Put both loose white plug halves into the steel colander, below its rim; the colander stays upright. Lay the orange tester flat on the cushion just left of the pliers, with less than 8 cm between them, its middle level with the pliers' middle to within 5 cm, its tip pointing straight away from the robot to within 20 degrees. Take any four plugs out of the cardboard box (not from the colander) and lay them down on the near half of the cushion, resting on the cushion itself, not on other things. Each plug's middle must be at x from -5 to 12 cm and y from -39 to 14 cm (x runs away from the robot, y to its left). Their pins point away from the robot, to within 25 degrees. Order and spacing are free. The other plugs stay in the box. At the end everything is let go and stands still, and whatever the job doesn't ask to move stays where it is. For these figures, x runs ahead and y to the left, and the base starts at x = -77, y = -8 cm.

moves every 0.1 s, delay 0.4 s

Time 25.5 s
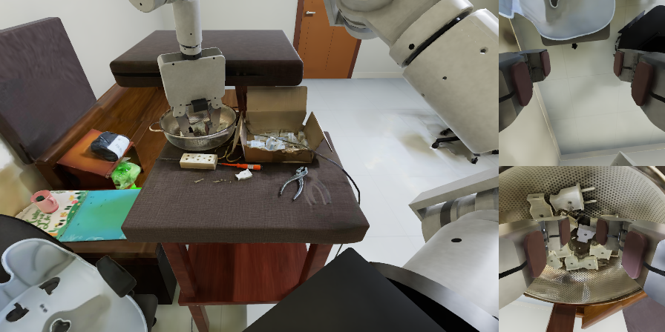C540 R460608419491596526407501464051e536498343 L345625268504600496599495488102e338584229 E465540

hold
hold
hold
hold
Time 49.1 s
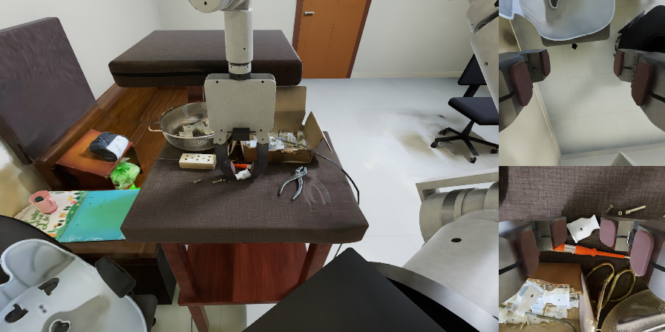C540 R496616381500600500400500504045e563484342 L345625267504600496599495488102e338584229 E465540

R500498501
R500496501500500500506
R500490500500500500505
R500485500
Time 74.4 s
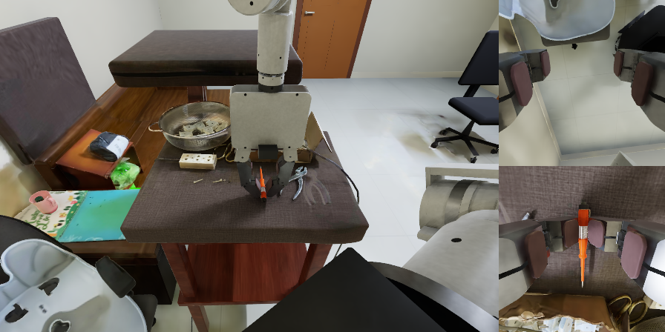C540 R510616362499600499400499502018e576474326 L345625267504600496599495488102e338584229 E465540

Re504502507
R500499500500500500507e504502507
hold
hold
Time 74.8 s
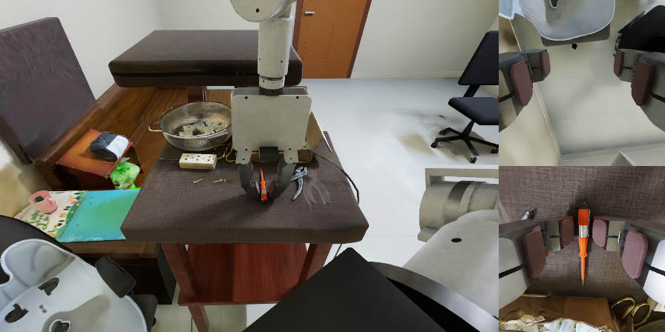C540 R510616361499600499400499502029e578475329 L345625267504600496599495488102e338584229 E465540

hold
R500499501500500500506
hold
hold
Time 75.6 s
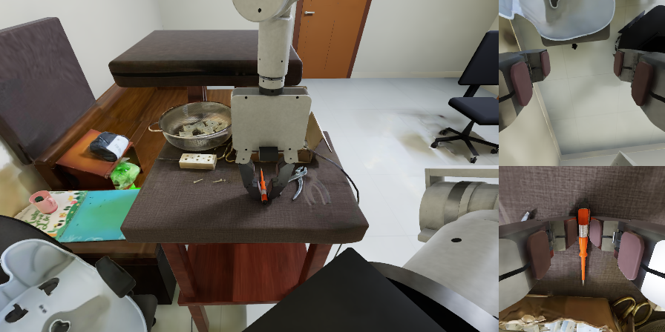C540 R510616361499600499400499502027e578476330 L345625267504600496599495488102e338584229 E465540

hold
R500500500500500500506
hold
hold
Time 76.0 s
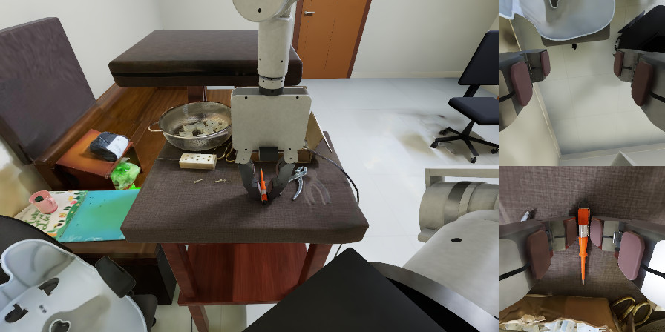C540 R510616361499600499400499502027e578476330 L345625267504600496599495488102e338584229 E465540

hold
hold
R500499500500500500506
hold
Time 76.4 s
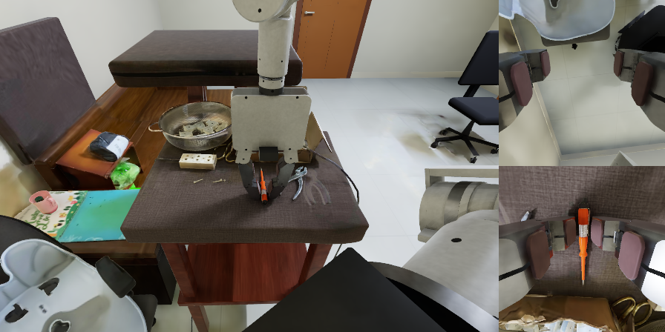C540 R510617361499600499400499502029e578476330 L345625267504600496599495488102e338584229 E465540

hold
hold
R500500500500500500507
hold
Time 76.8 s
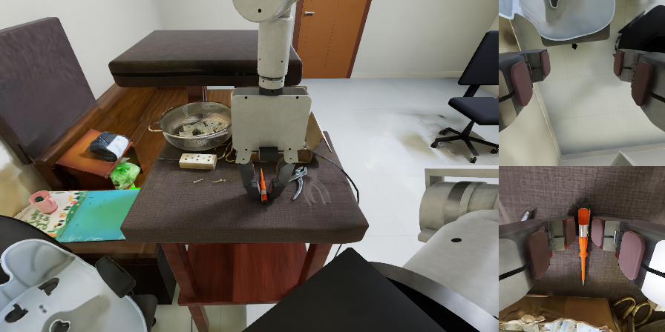C540 R510617361499600499400499502029e578476330 L345625267504600496599495488102e338584229 E465540

hold
hold
R500499500500500500506
hold
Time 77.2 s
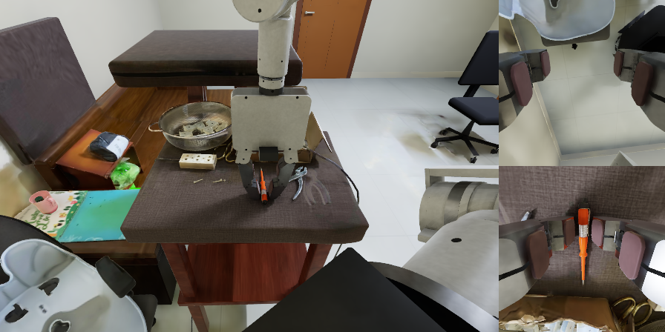C540 R510617361499600499400499502031e578476330 L345625267504600496599495488102e338584229 E465540

hold
hold
R500500500500500500505
R500500500500500500505
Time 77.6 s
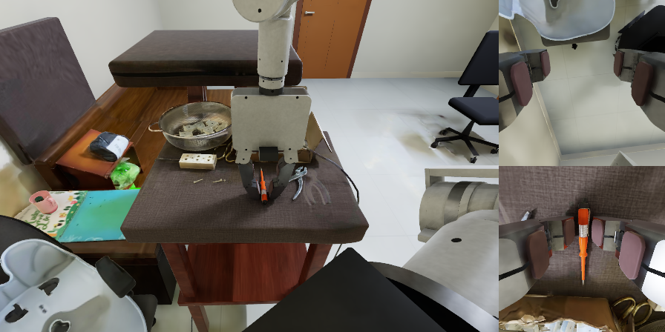C540 R510617361499600499400499502034e578476330 L345625267504600496599495488102e338584229 E465540

hold
hold
hold
R500500500500500500507
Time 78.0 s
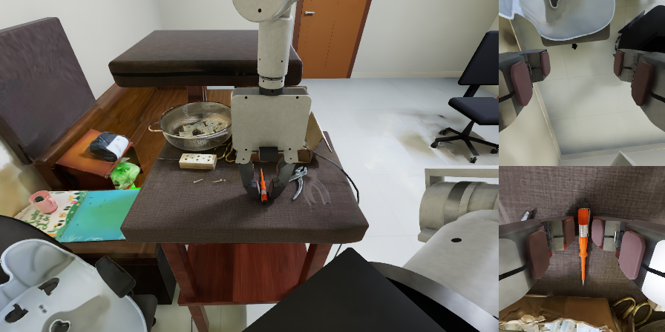C540 R510617361499600499400499502034e578476330 L345625267504600496599495488102e338584229 E465540

hold
hold
hold
R500499500500500500506
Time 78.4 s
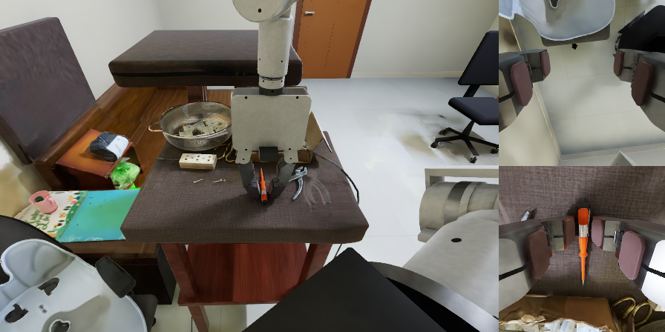C540 R510617361499600499400499502035e578476330 L345625267504600496599495488102e338584229 E465540

hold
hold
hold
R500500500500500500505
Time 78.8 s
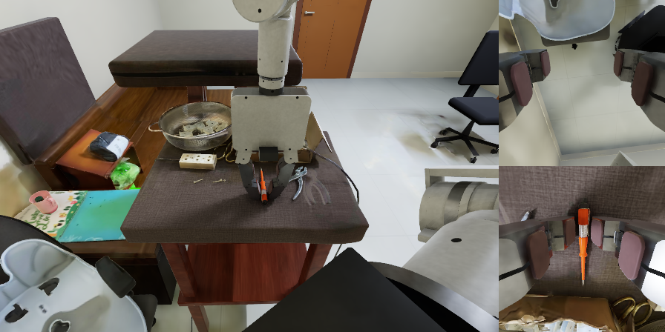C540 R510617361499600499400499502035e578476330 L345625267504600496599495488102e338584229 E465540

R500500500500500500506
hold
hold
hold
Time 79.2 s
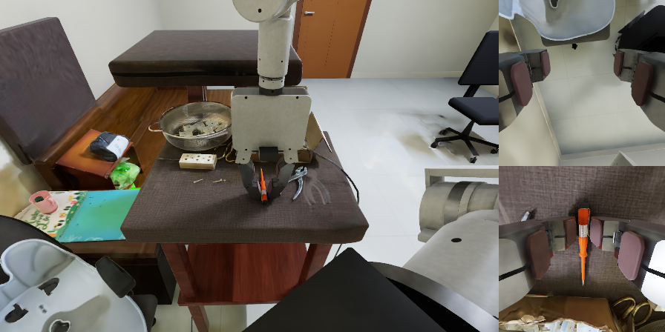C540 R510617361499600499400499502035e578476330 L345625267504600496599495488102e338584229 E465540

R500499500500500500506
hold
hold
hold
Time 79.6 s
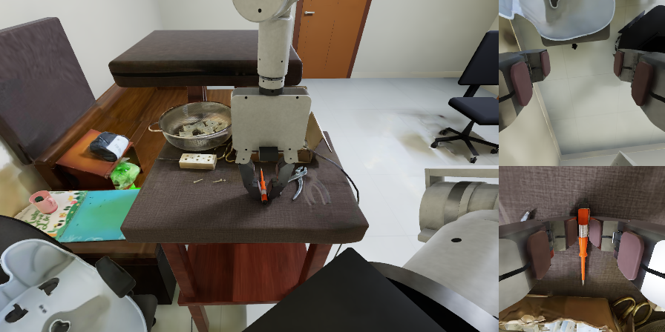C540 R510617361499600499400499502035e578476330 L345625267504600496599495488102e338584229 E465540

R500500500500500500507
hold
hold
hold
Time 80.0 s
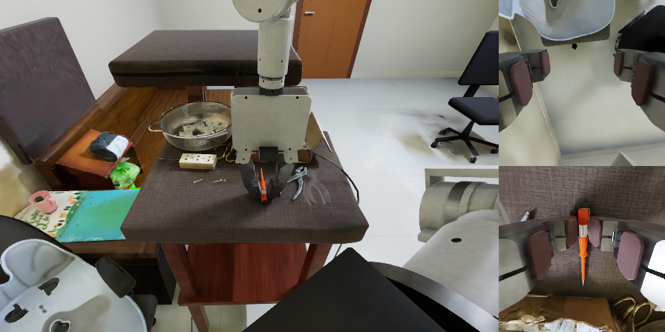C540 R510617361499600499400499502030e578476330 L345625267504600496599495488102e338584229 E465540

hold
R501487504501500501506
R503474509502500502500
R507472527505501506509
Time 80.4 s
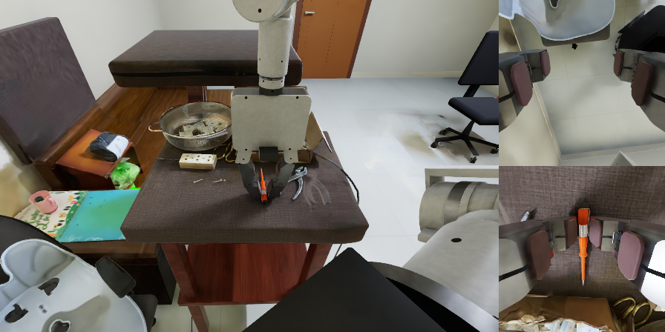C540 R510617361499600499400499502030e579476330 L345625267504600496599495488102e338584229 E465540

R511475543508501510512
R514475548509501512500
R515474549509501513500
R515475548508501512500
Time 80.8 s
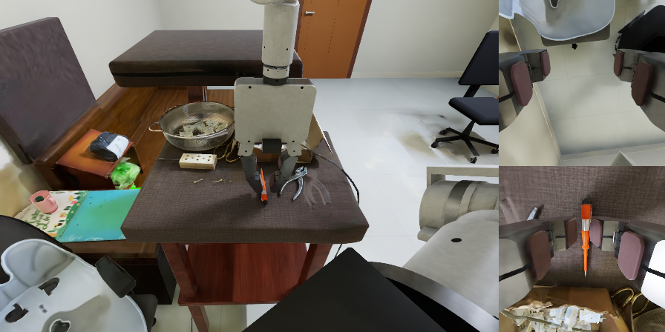C540 R511608366495600502400495502042e587476328 L345625267504600496599495488102e338584229 E465540

R514476547508502512500e544510490
R510483541507502510500e533508490
R508490534506501508500
R501502519503500505500
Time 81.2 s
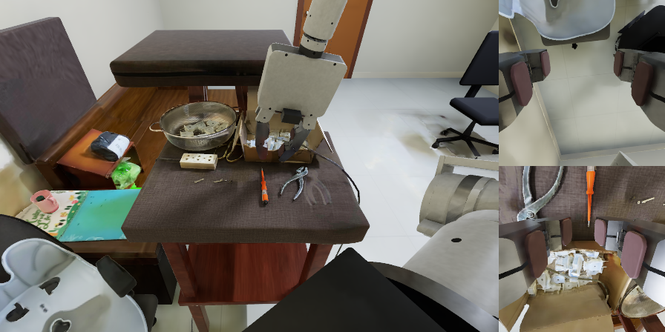C540 R518598388478596516403477501044e607477324 L345625268504600496599495488102e338584229 E465540

R497512507
R498508502e491496501
Re494496498
hold
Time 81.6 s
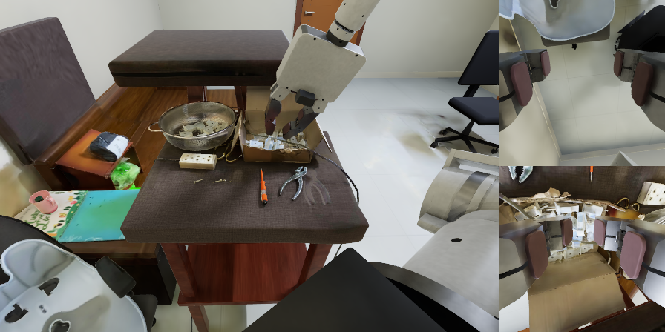C540 R522593402466591526406465500044e619481322 L345625268504600496599495488102e338584229 E465540

hold
hold
hold
hold
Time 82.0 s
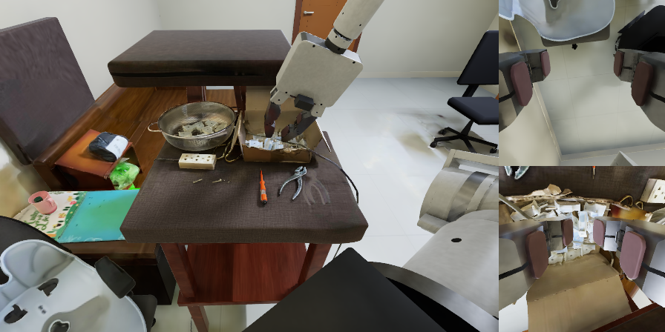C540 R521596402466591525406465500041e618481323 L345625267504600496599495488102e338584229 E465540

hold
hold
hold
hold
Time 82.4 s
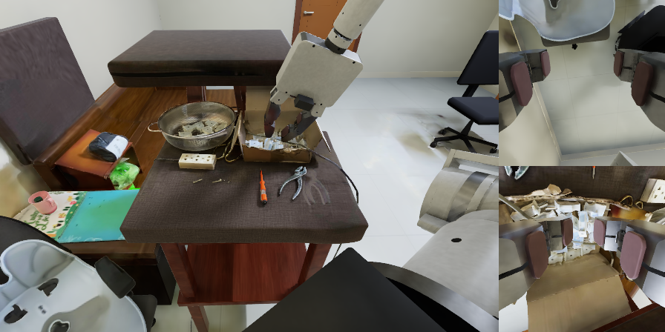C540 R521596402466591525406465500040e618481323 L345625267504600496599495488102e338584229 E465540

hold
hold
hold
hold
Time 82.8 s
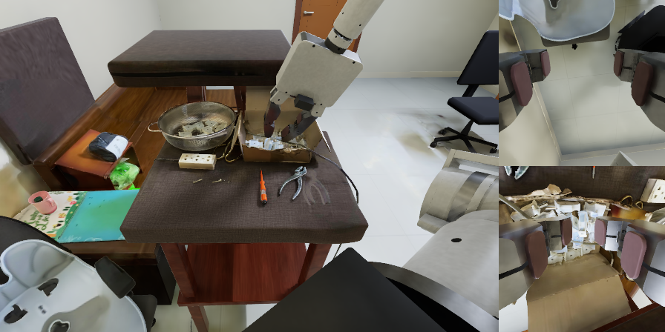C540 R521596402466591525406465500040e618481323 L345625267504600496599495488102e338584229 E465540

hold
hold
hold
hold
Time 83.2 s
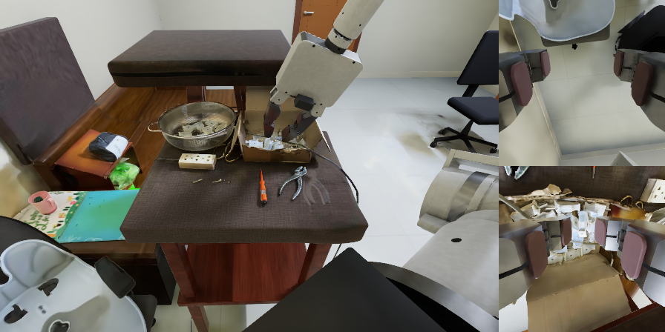C540 R521596402466591525406465500043e618481323 L345625267504600496599495488102e338584229 E465540

hold
hold
hold
hold
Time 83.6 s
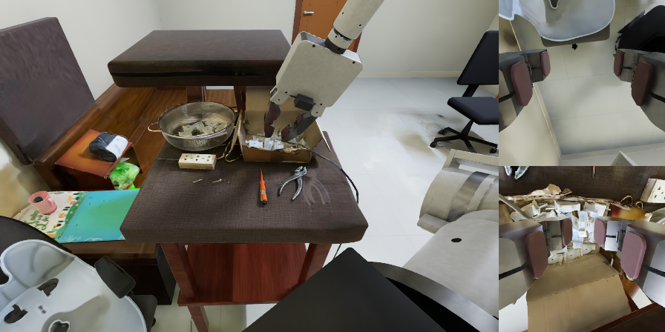C540 R521596402466591525406465500044e618481323 L345625267504600496599495488102e338584229 E465540

hold
hold
hold
hold
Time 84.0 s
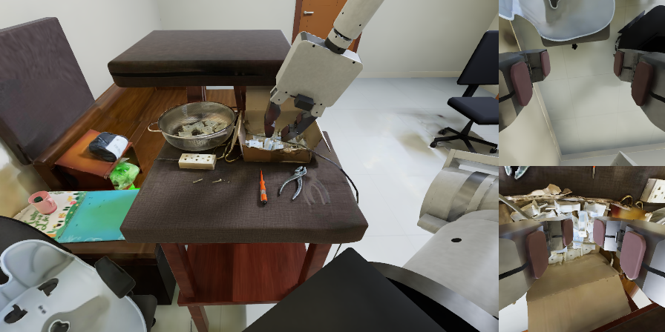C540 R521596402466591525406465500042e618481323 L345625267504600496599495488102e338584229 E465540

hold
hold
hold
hold
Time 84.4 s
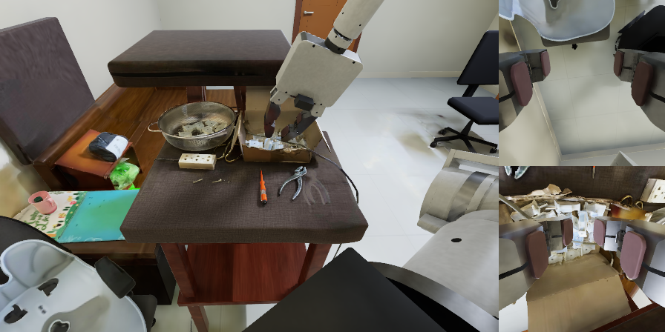C540 R521596402466591525406465500039e618481323 L345625267504600496599495488102e338584229 E465540

hold
hold
R500500500500500500505
hold
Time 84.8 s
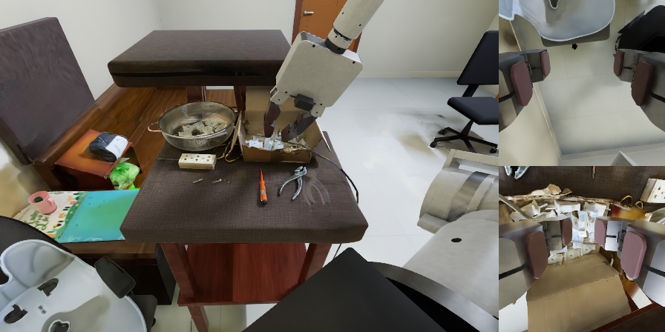C540 R521596402466591525406465500040e618481323 L345625267504600496599495488102e338584229 E465540

hold
hold
hold
R500499500500500500505
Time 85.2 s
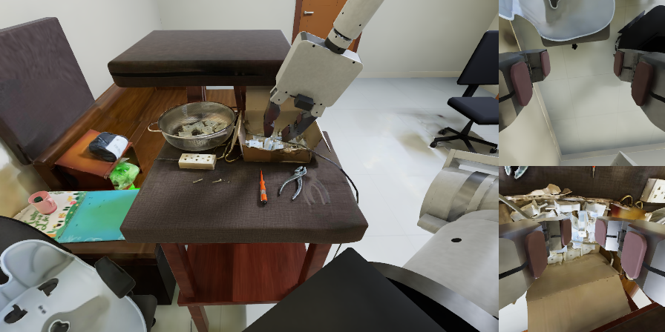C540 R521596402466591525406465500044e618481323 L345625267504600496599495488102e338584229 E465540

hold
hold
hold
hold
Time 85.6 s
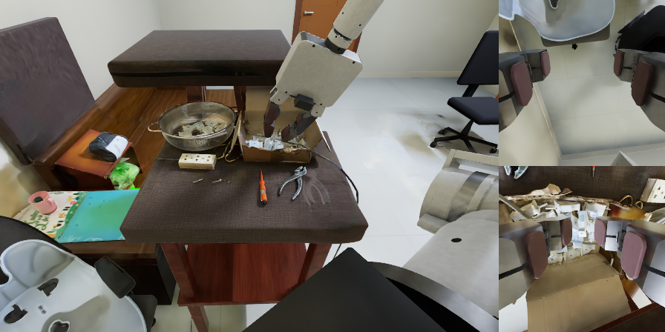C540 R521596402466591525406465500044e618481323 L345625267504600496599495488102e338584229 E465540

hold
hold
hold
hold
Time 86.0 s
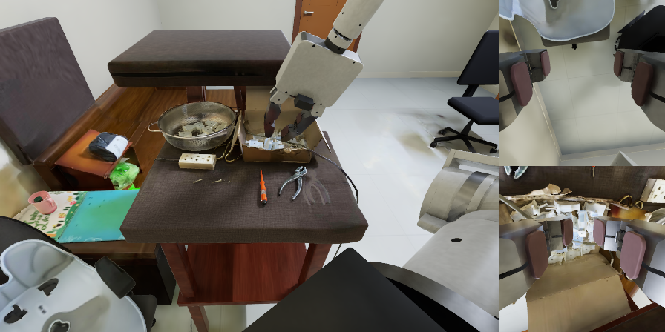C540 R521596402466591525406465500044e618481323 L345625267504600496599495488102e338584229 E465540

hold
hold
hold
hold
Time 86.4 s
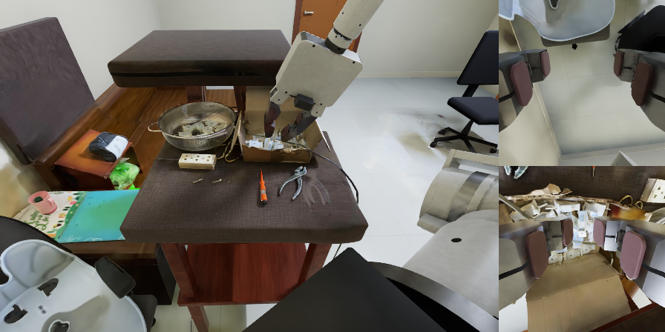C540 R521596402466591525406465500040e618481323 L345625267504600496599495488102e338584229 E465540

hold
hold
hold
hold
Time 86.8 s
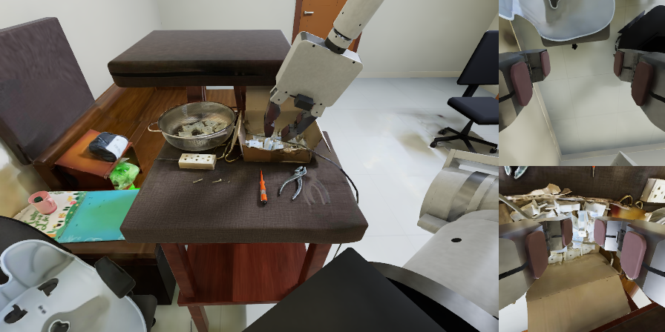C540 R521596402466591525406465500039e618481323 L345625267504600496599495488102e338584229 E465540

hold
hold
hold
hold
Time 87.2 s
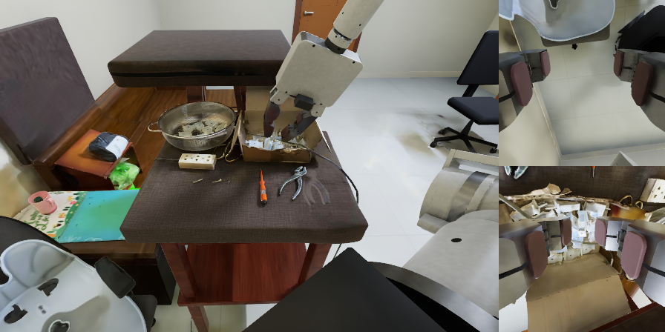C540 R521596402466591525406465500043e618481323 L345625267504600496599495488102e338584229 E465540

hold
hold
hold
hold
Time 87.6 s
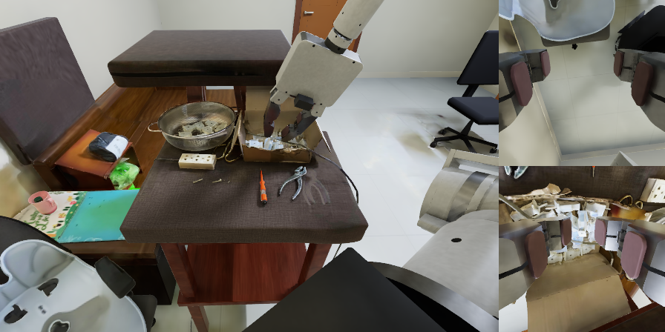C540 R521596402466591525406465500044e618481323 L345625267504600496599495488102e338584229 E465540

hold
R497506506500500499491
R494513511500500499489
R495515508
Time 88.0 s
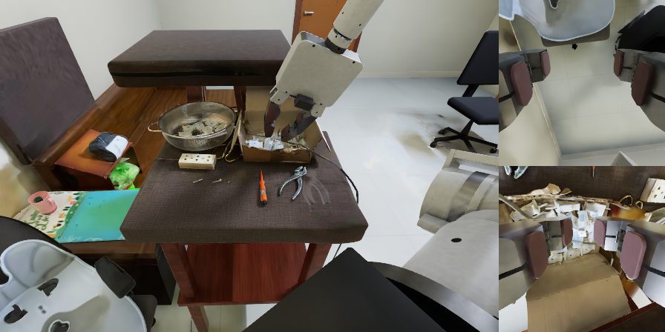C540 R521596402466591525406465500044e618481323 L345625267504600496599495488102e338584229 E465540

R497513504500500500506
R497510502500500500505
R498507502e490496500
R499504501e492496498
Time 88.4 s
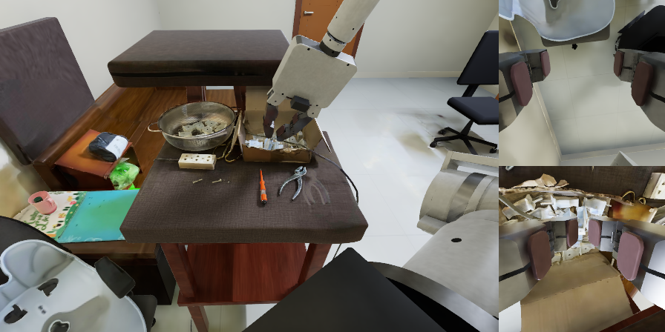C540 R519599406467591525406466500031e615480325 L345625267504600496599495488102e338584229 E465540

R501501500500500500506
hold
hold
hold
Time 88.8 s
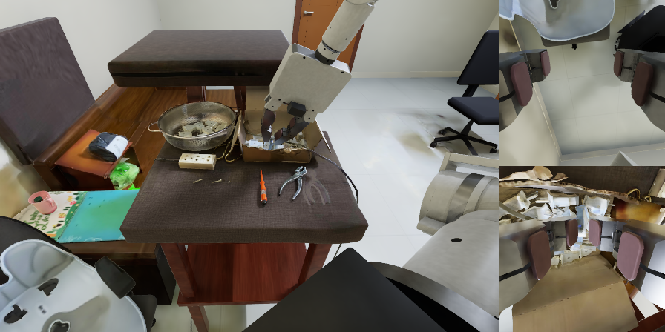C540 R518603406467591525406466500033e612480327 L345625267504600496599495488102e338584229 E465540

R500500500500500500506
hold
hold
hold
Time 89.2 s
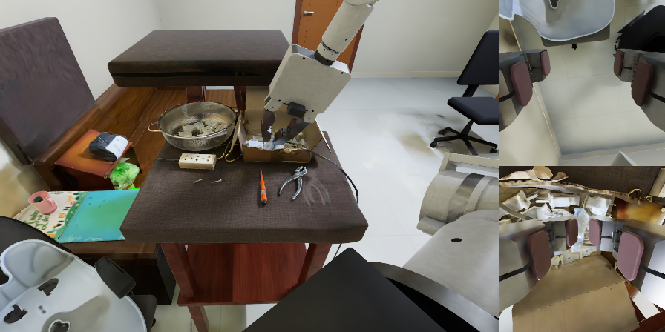C540 R518603407467591525406466500031e612480326 L345625267504600496599495488102e338584229 E465540

R500499500500500500505
R500499500500500500506
hold
hold
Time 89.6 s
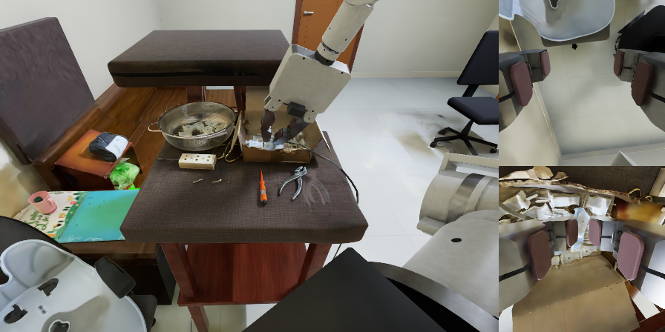C540 R518603407467591525406466500029e612480326 L345625267504600496599495488102e338584229 E465540

hold
R500500501500500500506
hold
hold
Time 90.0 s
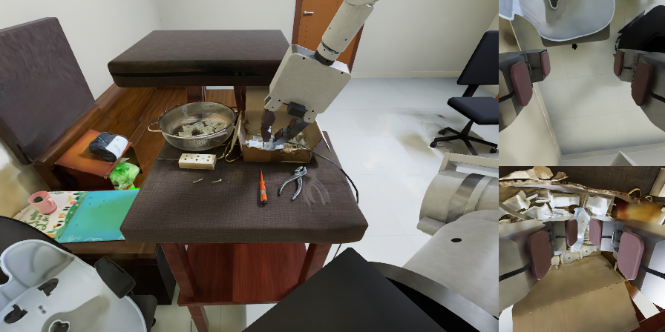C540 R518603407467591525406466500027e612480326 L345625267504600496599495488102e338584229 E465540

hold
R500499500500500500506
hold
hold
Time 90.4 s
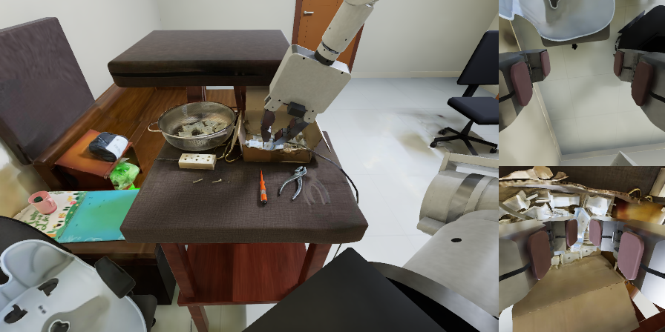C540 R518603407467591525406466500026e612480326 L345625267504600496599495488102e338584229 E465540

hold
R500500500500500500506
hold
hold
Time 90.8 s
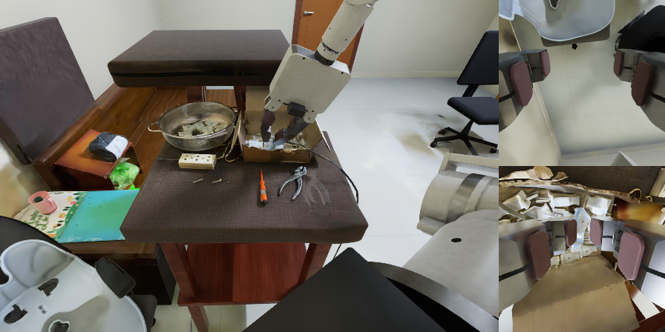C540 R518603407467591525406466500025e612480326 L345625267504600496599495488102e338584229 E465540

hold
hold
R500499500500500500506
hold
